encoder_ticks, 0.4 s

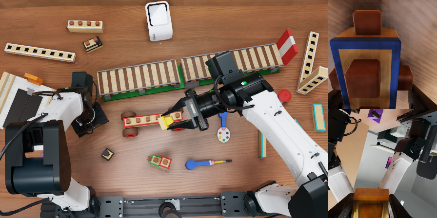R joints 24 85 66 -55 -69 91, 205 12 256, -25 91 -34, -90 -35 -27, 30. L joints 2 101 50 -41 -1 -29, 264 253 14, -2 1 -100, 50 -87 -2, 57. Camera 22 33 910, 31 -2 -95, -3 -100 1
2316,3017,2795,1422,1259,3081,30,2071,3193,2615,1578,2033,1714,57

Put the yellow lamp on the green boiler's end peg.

2316,3017,2795,1422,1259,3081,0,2072,3128,2674,1465,2028,1712,58
